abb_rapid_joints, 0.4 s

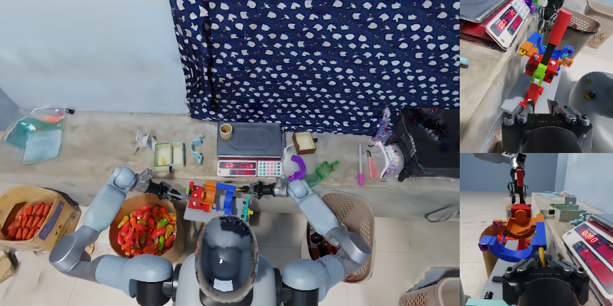R joints -24 45 -24 78 36 8 -52, 481 -37 48, 12 93 -36, 99 -11 5, 11. L joints 26 -23 12 -86 -32 17 71, 422 257 71, 3 -70 -71, -96 -22 17, 27. Camera -88 -12 1334, 52 2 -85, 4 -100 0
T_ROB_R: MoveAbsJ [-24.1,45.3,-24.5,77.9,35.8,7.7,-52.2], vmax, fine, tool0;
T_ROB_R: g_MoveTo 10.8;
T_ROB_L: MoveAbsJ [26.3,-22.8,11.7,-86.2,-31.5,16.7,71.4], vmax, fine, tool0;
T_ROB_L: g_MoveTo 27.4;

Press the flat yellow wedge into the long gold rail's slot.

T_ROB_R: g_MoveTo 0.0;
T_ROB_L: MoveAbsJ [23.7,-23.8,12.6,-85.1,-28.5,15.9,73.7], vmax, fine, tool0;
T_ROB_L: g_MoveTo 26.5;
